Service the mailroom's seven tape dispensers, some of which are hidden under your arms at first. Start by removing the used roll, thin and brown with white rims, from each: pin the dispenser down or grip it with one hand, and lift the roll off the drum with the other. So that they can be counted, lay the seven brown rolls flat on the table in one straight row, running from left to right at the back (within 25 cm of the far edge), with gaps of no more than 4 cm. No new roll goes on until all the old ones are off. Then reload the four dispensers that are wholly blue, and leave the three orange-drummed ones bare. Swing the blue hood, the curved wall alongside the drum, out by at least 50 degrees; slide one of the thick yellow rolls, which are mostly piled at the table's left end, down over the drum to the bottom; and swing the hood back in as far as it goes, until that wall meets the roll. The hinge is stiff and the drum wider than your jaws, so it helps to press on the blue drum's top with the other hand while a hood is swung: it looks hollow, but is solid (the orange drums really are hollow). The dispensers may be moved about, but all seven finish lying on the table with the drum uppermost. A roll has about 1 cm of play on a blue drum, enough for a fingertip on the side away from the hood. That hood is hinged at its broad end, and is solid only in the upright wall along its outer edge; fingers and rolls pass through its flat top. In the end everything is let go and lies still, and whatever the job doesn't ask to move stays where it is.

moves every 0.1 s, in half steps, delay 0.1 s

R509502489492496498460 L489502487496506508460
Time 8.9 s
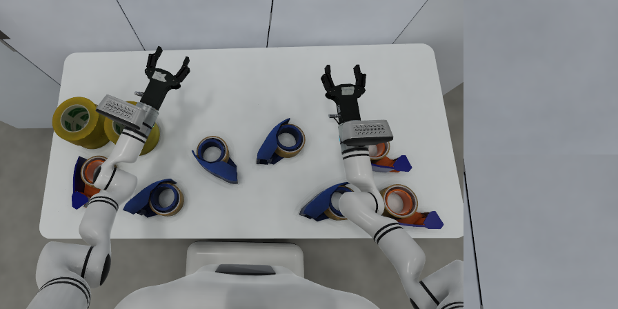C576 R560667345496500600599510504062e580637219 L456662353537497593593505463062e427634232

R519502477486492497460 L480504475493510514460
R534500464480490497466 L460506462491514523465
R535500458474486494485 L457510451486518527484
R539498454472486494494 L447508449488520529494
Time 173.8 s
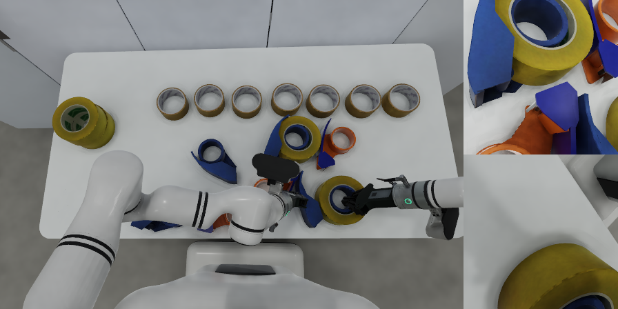C576 R564701265443582501442460429000e614610217 L533702271537590522590470470000e451613262

R504504498 L537496522
R504504498 L541496525e538478506
R504504498 L543496523e542476505
R502504498 L539496518
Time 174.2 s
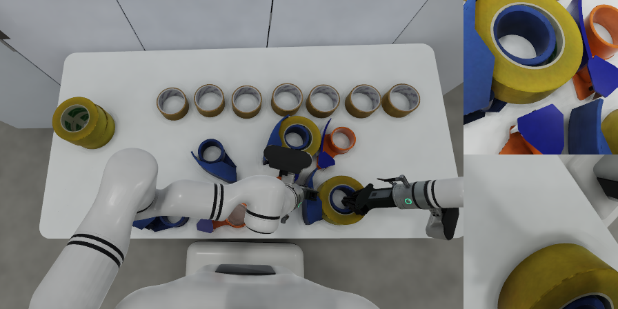C576 R564701265443582501441460430000e614610217 L540702275538590521590469470000e457611262

R502504498 L537498512
R502504498 L534498508
R502504498 L530496504
R502504498 L528496500e530480500
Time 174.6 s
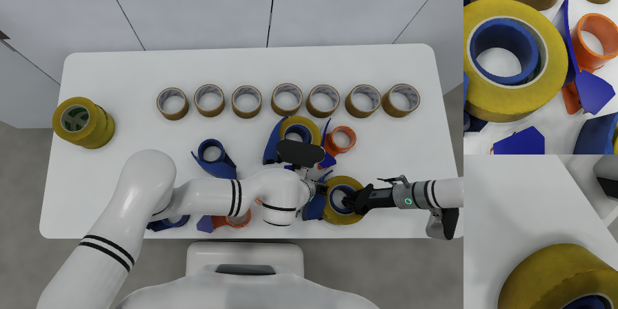C576 R564701265443582501441460430000e614610217 L546702278538590522590470470000e464609261

R502504498 L528498498e532478500
R506486500 L514486505
R510466501 L502476508
R510442505 L494450506
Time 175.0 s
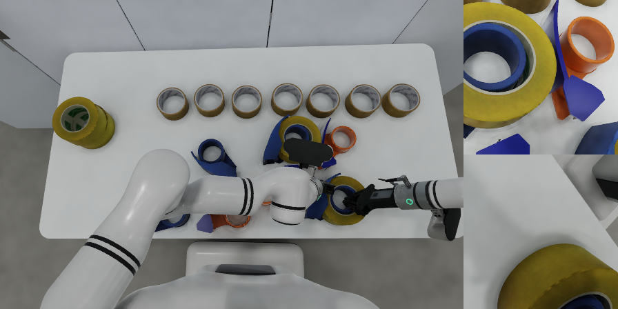C576 R565700265443582501441460430000e615608216 L549700278538590522590469470000e467605262

R508432506 L490430499
R504458504 L496450500
R500484502 L500482502e500482508
R496496500 Le504490504
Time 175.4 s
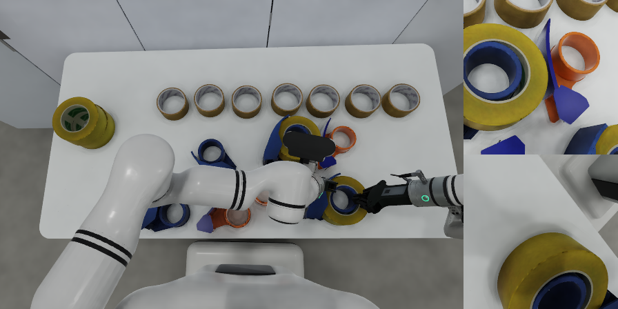C576 R567691266444583501441460430000e618603215 L547691279538590522590469470000e465600265

R496496502
R496496502
R496496502
R496496502
hold
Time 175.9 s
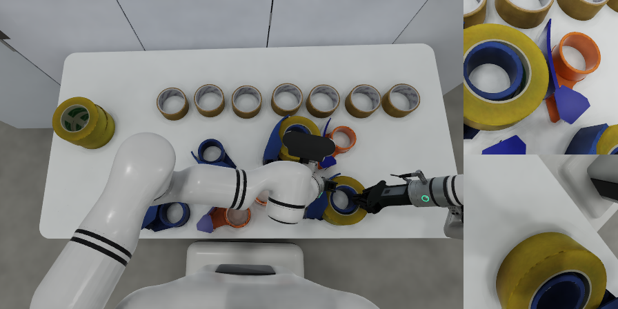C576 R566691266443582501441460430000e618603215 L547691279538590522590469470000e465599266

hold
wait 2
R488488507498504502500 L486500503496490498500
R477476513496508504500 L472500506494480496500
R463464520494512504500 L451500513492474494500
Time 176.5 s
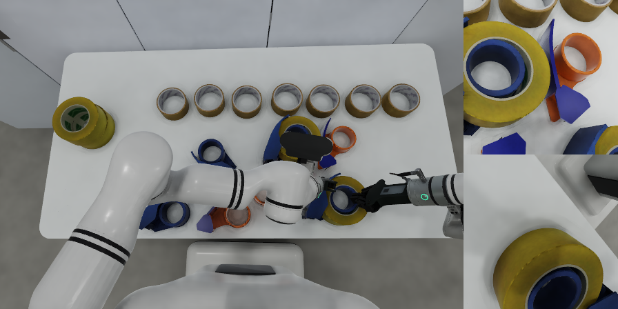C576 R564689267442582501439458432000e618602216 L546690279539590522591467475000e463600266

R456460523492514504500 L443500513491470491500
R450458529494512504500 L435502516488466493500
R450460529492514504500 L437502514488464493500
R446464529492514504500 L437500516489464491500
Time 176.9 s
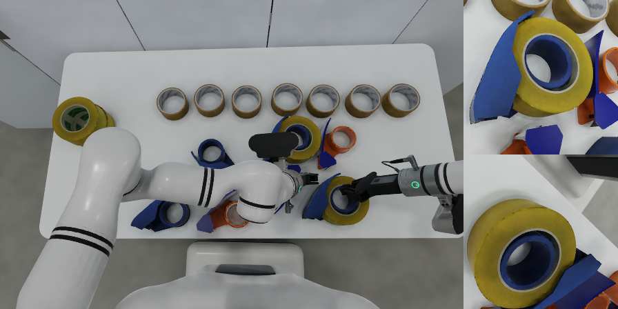C576 R555681271440580502434452443000e618600220 L535690281538589524592461499000e452602267

R446466529494514504500 L439498512489466491500
R444470529494514504500 L437498514489464491500
R444474529492514504500 L439498514489464491500
R440478530492514504500 L437500516489464491500
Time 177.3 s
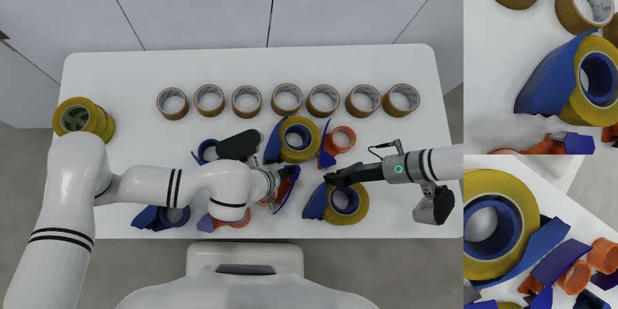C576 R544674277438579504429446455000e616599226 L523690284538589527586455526000e440606266

R440482532492514504500 L439500516489464491500
R438486532494512504500 L437500514489464491500e442528468
R438490532494514504500 L437498514489464491500e442530464
R438496532492514504500 L437500512487462491500
